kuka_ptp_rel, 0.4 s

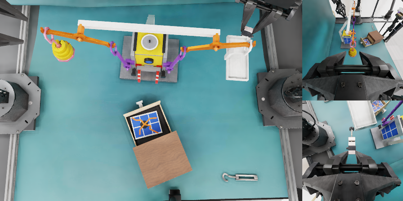R joints -67 -4 26 24 94 -139, 180 -293 171, -53 22 -82, 37 93 1, 25. L joints 90 -46 43 120 -95 -92, 114 290 308, -6 -86 -51, -100 6 2, 49. Camera -150 0 778, 20 -1 -98, -2 -100 0

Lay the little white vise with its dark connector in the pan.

R: PTP_REL {A1 5.36, A2 -8.23, A3 -3.47, A4 -1.53, A5 13.82, A6 -1.64}
R: GRIP(13.2)
L: GRIP(49.7)
